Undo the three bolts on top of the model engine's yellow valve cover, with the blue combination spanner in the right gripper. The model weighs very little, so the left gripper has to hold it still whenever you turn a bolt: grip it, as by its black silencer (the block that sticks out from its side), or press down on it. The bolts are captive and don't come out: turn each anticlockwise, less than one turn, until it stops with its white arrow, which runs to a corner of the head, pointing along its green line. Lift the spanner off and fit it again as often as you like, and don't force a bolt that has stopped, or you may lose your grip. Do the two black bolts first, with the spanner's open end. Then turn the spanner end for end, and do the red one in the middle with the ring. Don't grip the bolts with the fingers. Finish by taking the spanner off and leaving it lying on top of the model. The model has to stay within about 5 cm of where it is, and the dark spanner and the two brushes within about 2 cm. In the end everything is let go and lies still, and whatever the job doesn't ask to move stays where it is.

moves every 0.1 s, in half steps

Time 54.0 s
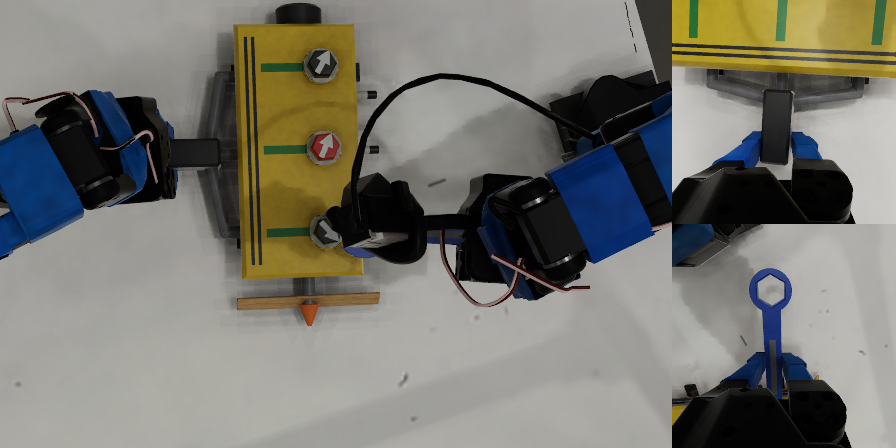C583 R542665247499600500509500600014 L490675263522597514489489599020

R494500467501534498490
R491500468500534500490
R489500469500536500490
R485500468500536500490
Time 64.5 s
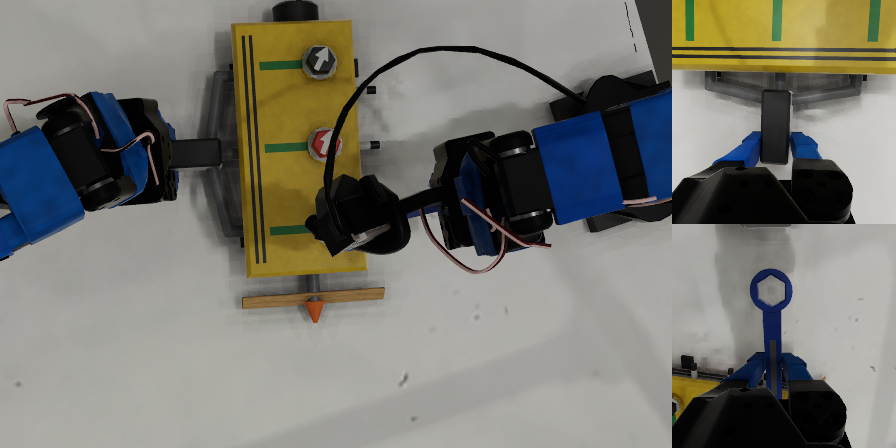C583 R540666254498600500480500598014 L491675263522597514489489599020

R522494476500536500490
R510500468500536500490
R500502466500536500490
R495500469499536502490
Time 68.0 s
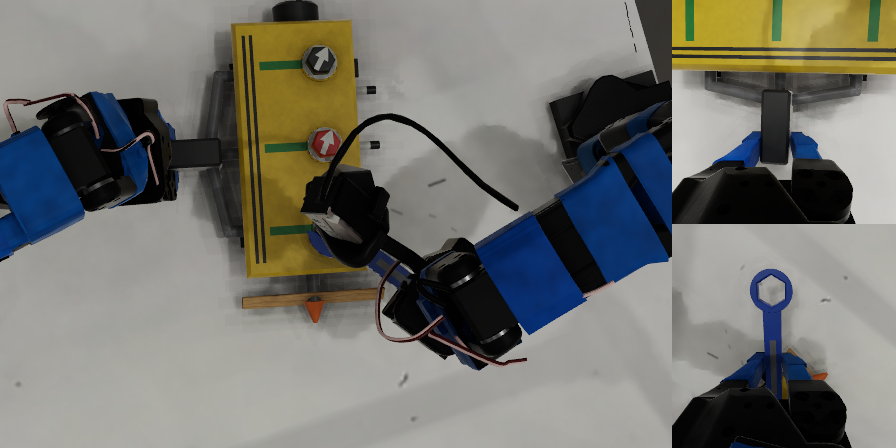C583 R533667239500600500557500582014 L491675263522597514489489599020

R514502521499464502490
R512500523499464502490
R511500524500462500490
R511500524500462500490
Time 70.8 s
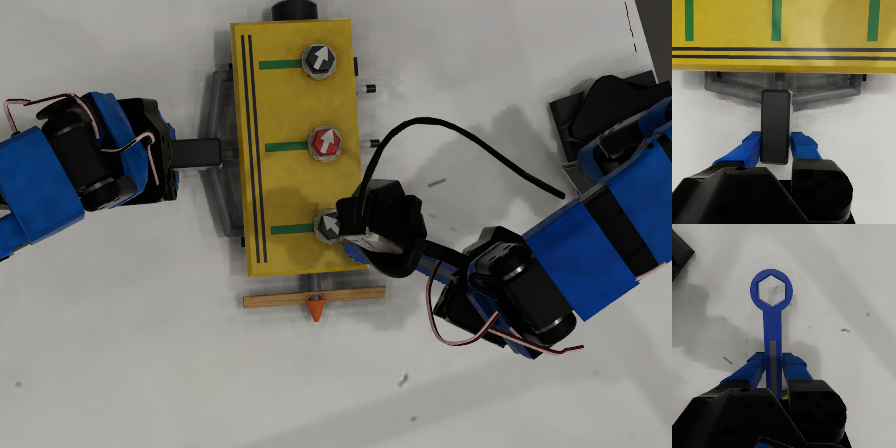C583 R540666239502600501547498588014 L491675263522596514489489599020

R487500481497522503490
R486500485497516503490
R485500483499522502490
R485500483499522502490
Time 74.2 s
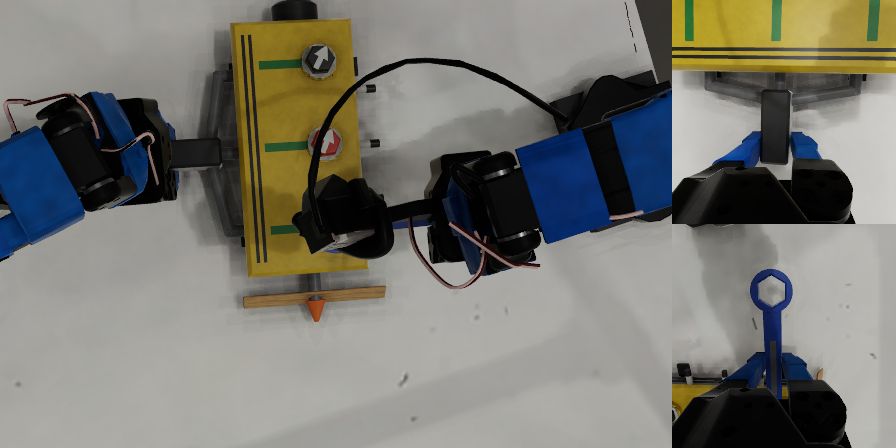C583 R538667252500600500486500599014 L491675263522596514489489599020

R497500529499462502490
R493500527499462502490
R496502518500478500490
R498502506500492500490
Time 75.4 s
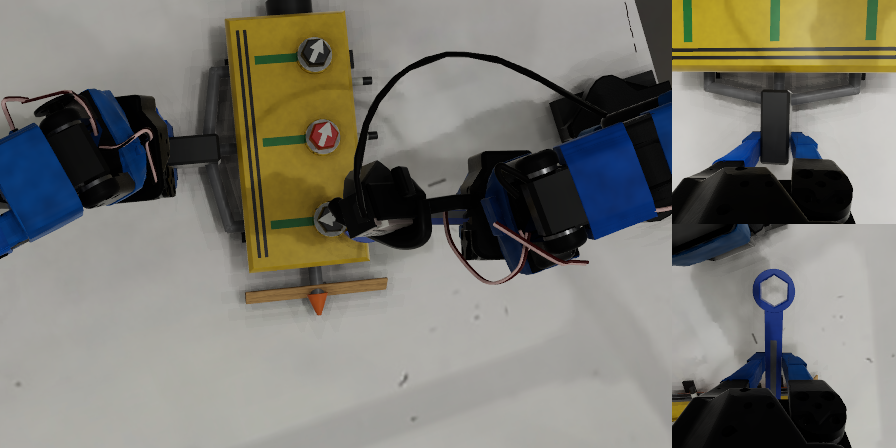C583 R543665252498600500500500600014 L490675264522597514487489599020

R510498509500534500490
R506498508500534500490
R499500508500536500490
R497500510500536500490
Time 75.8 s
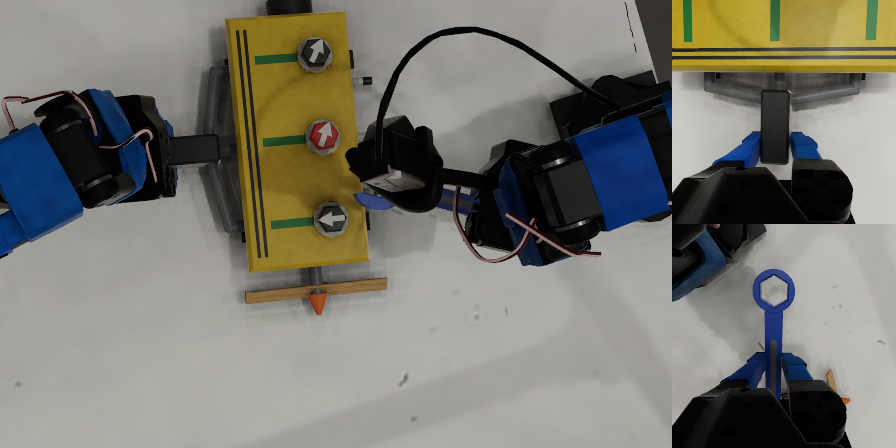C583 R544665253498600500524501597014 L490675264522597514487489599020

R491500510500536500490
R488500511500536500490
R484500512500536500490
R477500512499536502490
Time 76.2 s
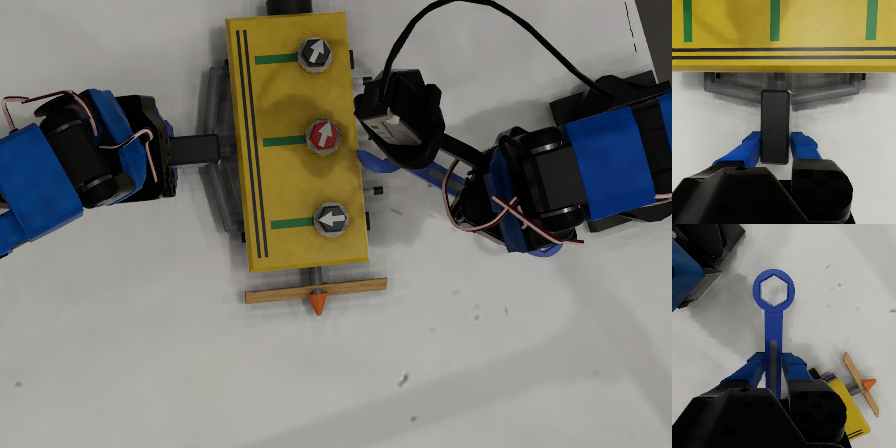C583 R542665255501600501548499588014 L490675264522597514487489599020

R471502512499536502490
R467502513499536502490
R465500512499534502490
R465500512499530502490
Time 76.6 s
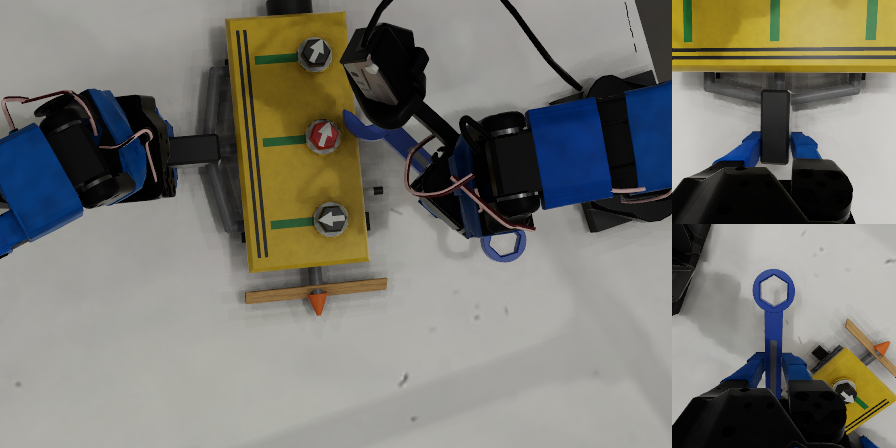C583 R536665257502600501568498573014 L490675264522597514487489599020

R472500510499522504490
R477502507499518504490
R479502506499514504490
R481500507499512504490
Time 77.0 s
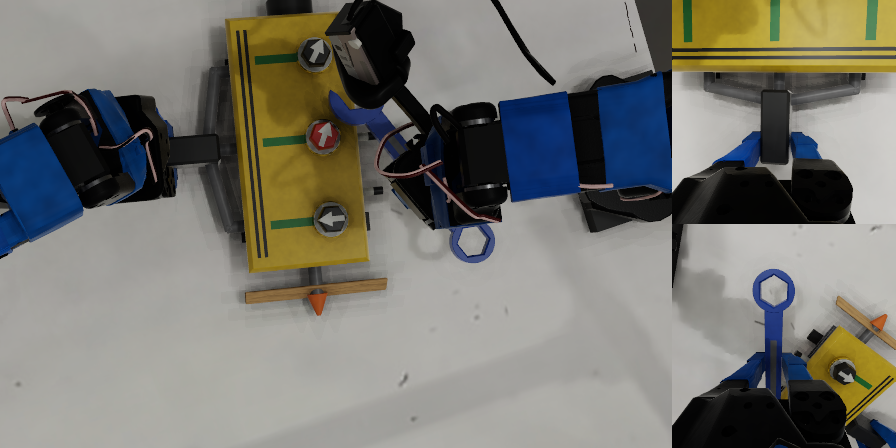C583 R532666259502600500576498565014 L490675264522597514487489599020

R481500507499512504490
R481502507499512502490
R482502505499512502490
R486500504499510504490
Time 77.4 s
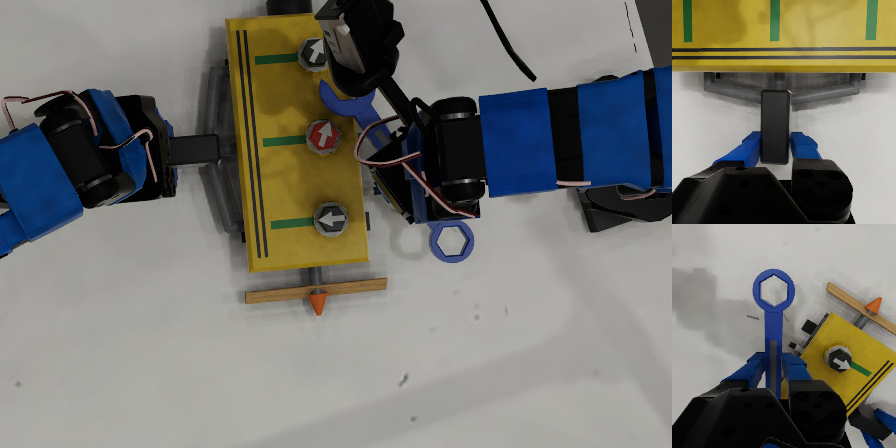C583 R530666259502600500581498559014 L490675264522597514487489599020

R491500503
R493498502
R495500503
R495500503
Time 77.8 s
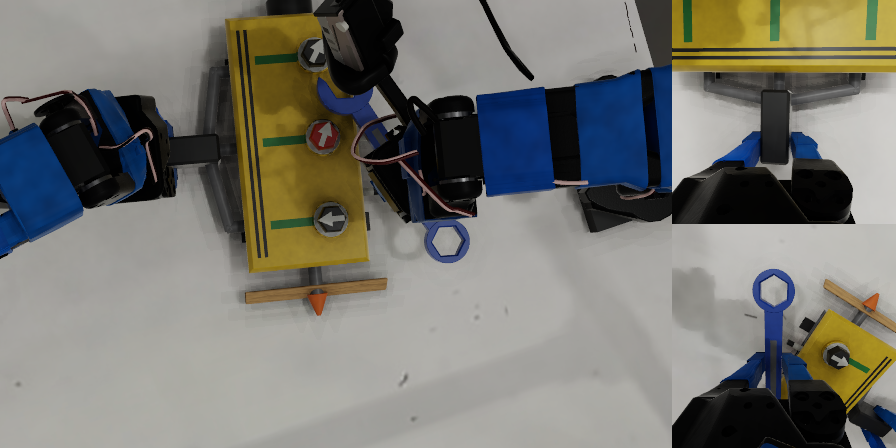C583 R529666259501600500582499558014 L490675264522597514487489599020

R495500503
hold
hold
hold
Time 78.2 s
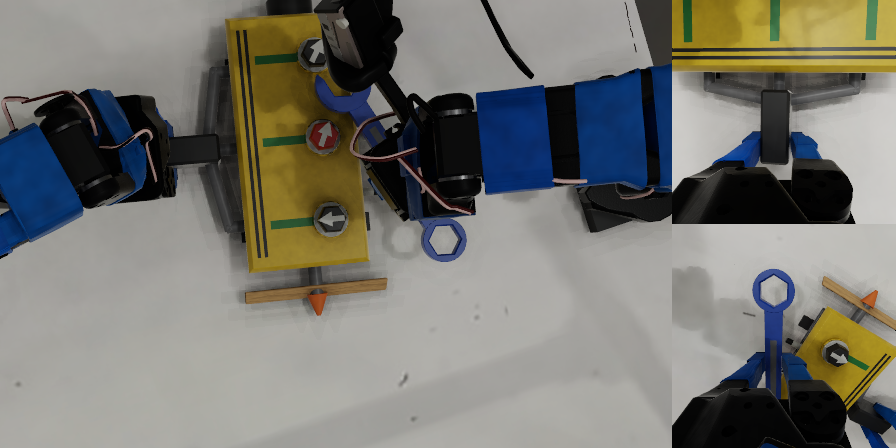C583 R529666260500600500582499557014 L490675264522597514487489599020

hold
R494502513500494500490
R486502525500490500490
R486502523500492500490
R489502515
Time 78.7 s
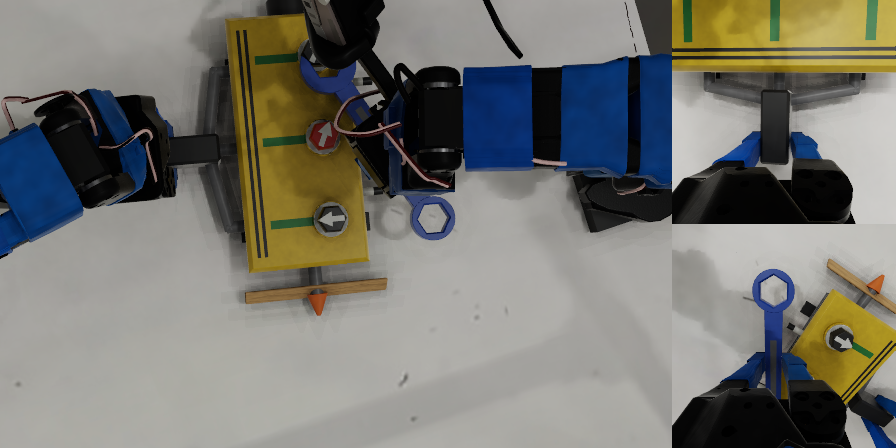C583 R526666263500600500580500559014 L490675264522597514487489599020

R492504512
R493506510
R505504512500484500490
R514502515500468500490
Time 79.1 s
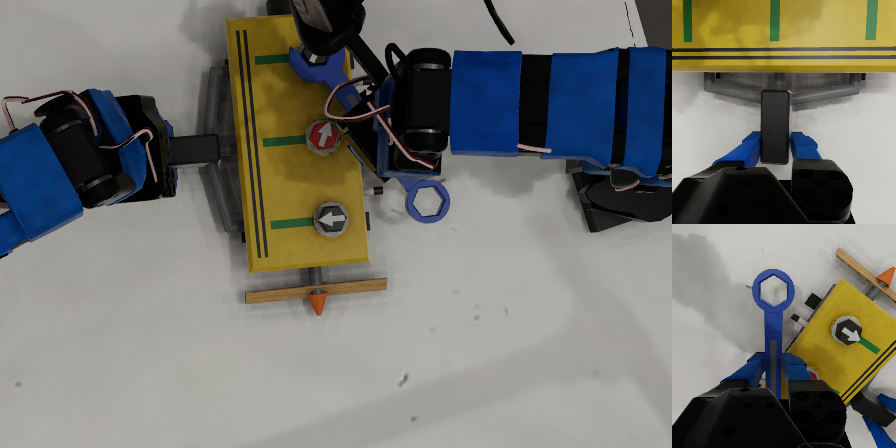C583 R526667266501600500576499566014 L490675264522597514487489599020

R520502515500462500490
R520500517500464500490
R517500518500464500490
R517500518500462500490
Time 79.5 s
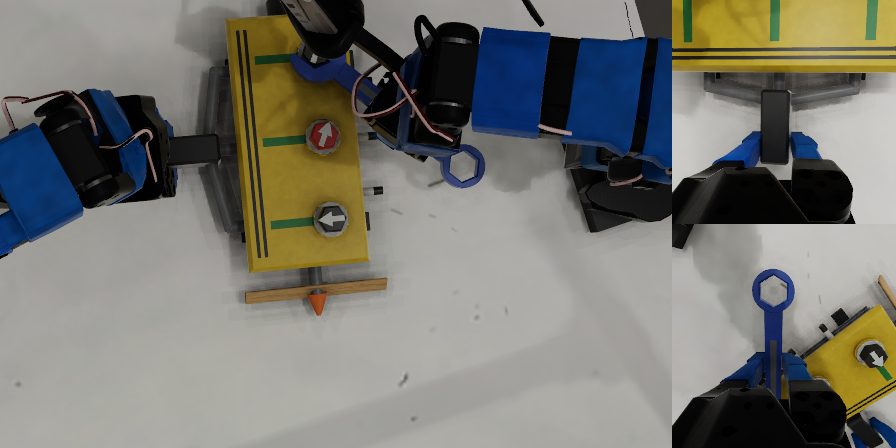C583 R530667269501600500555499583014 L490675264522597514487489599020

R517502520500462500490
R514502521500464500490
R512500521500464500490
R510500522500464500490
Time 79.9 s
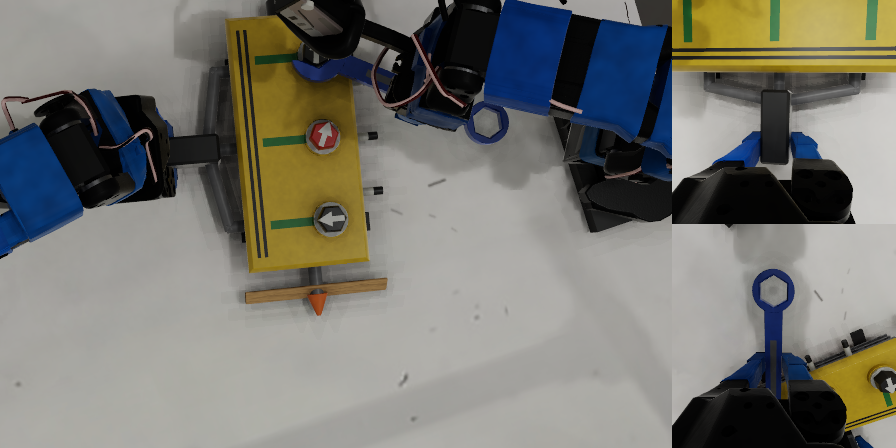C583 R533667274501600500531500595014 L490675264522597514487489599020

R509500524500464500490
R507500523500462500490
R505500525499464502490
R505500525499464502490
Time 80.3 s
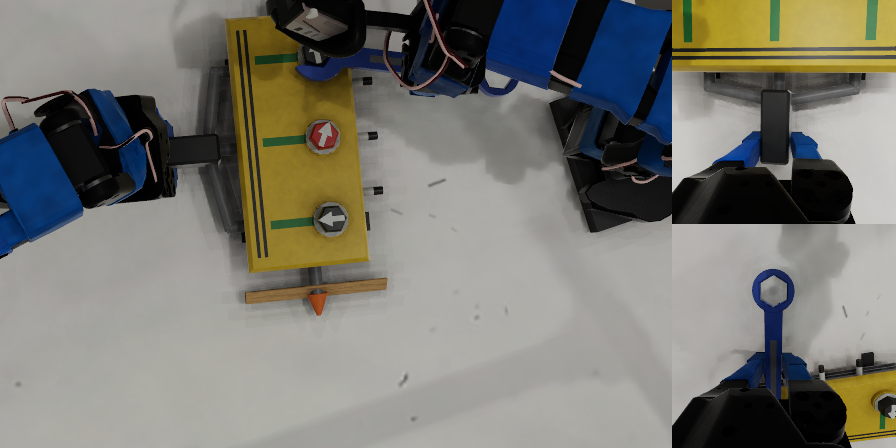C583 R534667279501600500504500600014 L490675264522597514487489599020

R502500526500464500490
R500500525500464500490
R498500525500464500490
R497500524500464500490
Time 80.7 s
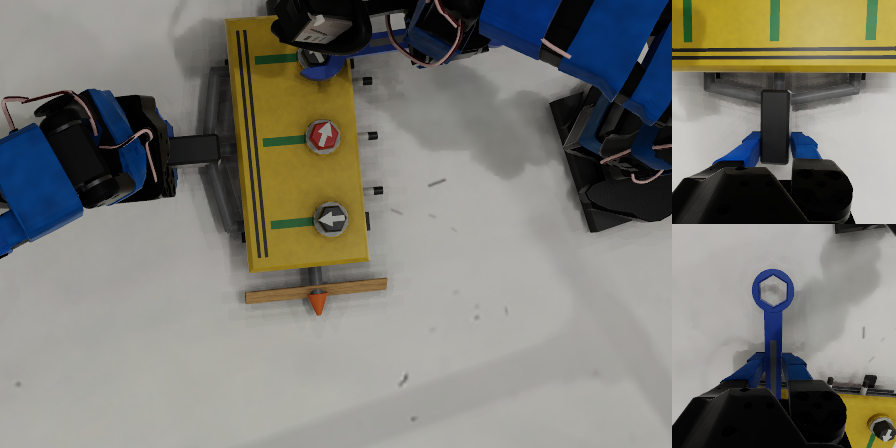C583 R534667284501600500477500597014 L490675264522597514487489599020

R494500525500464500490
R492500525499462502490
R503498505501494503490
R515496486500526500490
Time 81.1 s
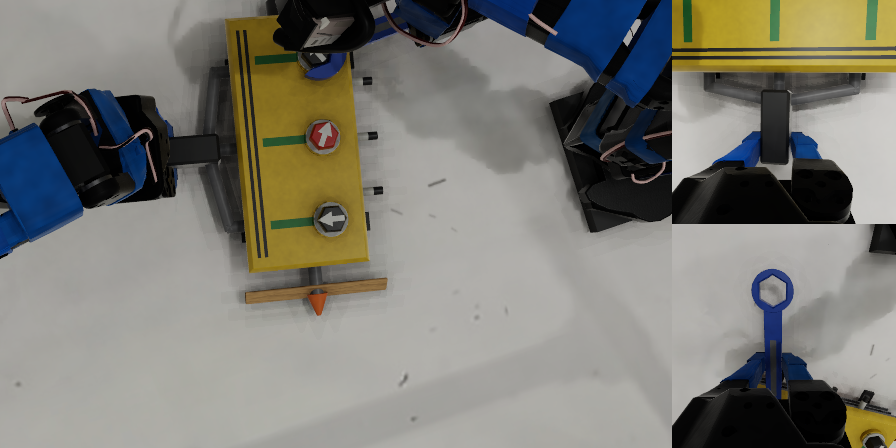C583 R534667286501600500465500594014 L490675264522597514487489599020

R524494478500538500490
R531492476500536500490
R522494469500536500490
R511498466500538500490
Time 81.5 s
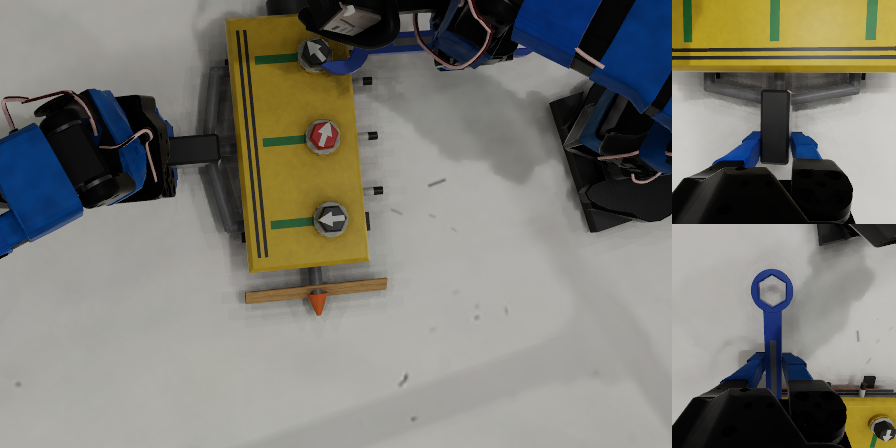C583 R538666282499600501494499600014 L490675264522597514487489599020

R503498465500538500490
R499500464499536497490
R498500466499536497490
R496500465499534497490
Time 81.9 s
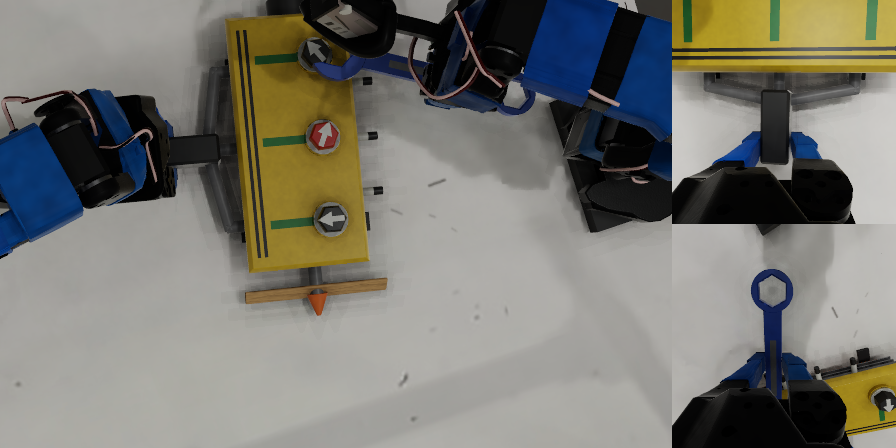C583 R536666275497600501523499597014 L490675264522597514487489599020

R494500467499534497490
R491500468499534497490
R491500470499536497490
R489502469499536497490
